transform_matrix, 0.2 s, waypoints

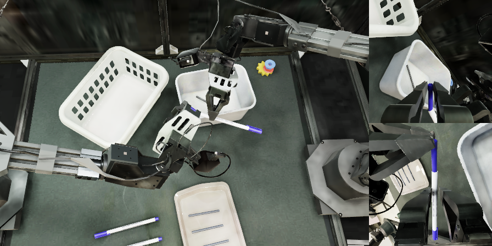R 139 -113 157, -51 27 -82, 77 -28 -57, 8. L 158 -46 170, 82 -30 -50, 30 -52 80, 7. Camera -154 -27 796, 40 -2 -92, -5 -100 1
right matrix: 0.383 0.772 -0.507 0.139 0.921 -0.280 0.270 -0.113 0.067 -0.571 -0.818 0.157; gripper: 0.008
left matrix: 0.498 0.296 0.815 0.158 0.799 -0.522 -0.298 -0.046 0.337 0.800 -0.496 0.170; gripper: 0.007

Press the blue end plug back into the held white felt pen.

right matrix: 0.384 0.772 -0.507 0.139 0.921 -0.280 0.271 -0.113 0.067 -0.571 -0.818 0.157; gripper: 0.000
left matrix: 0.451 0.364 0.815 0.156 0.868 -0.392 -0.306 -0.045 0.208 0.845 -0.492 0.167; gripper: 0.000
